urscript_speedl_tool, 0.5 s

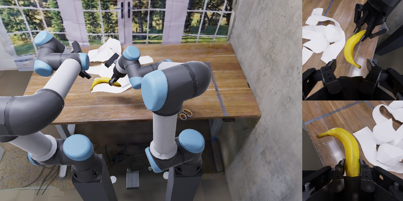R -214 943 955, -44 87 23, 47 0 88, 29. L -341 857 938, 46 87 20, 39 0 -92, 70. Camera 1143, 0 76 65, 100 0 0

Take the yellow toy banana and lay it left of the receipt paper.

speedl(in_tool([0.005, -0.005, -0.007, 0.00, 0.00, -0.01]), a=5) # right
rq_move(255) # right
speedl(in_tool([0.000, 0.000, 0.000, 0.00, 0.00, 0.00]), a=5) # left
rq_move(45) # left
